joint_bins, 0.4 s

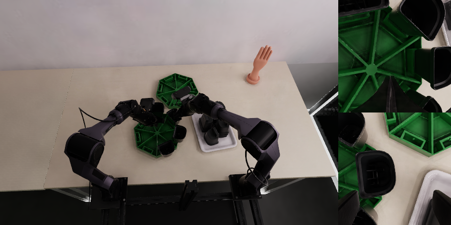R joints 42 106 -74 -5 41 13, 332 -32 150, 37 20 -91, 50 -86 2, 86. L joints -25 92 -55 -28 45 11, 277 107 121, 10 -44 -89, -31 -87 39, 0. Camera -178 41 1010, 50 0 -86, -1 -100 -1

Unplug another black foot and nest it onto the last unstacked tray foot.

129 142 116 134 126 116 221 128 128 128 128 128 128 0
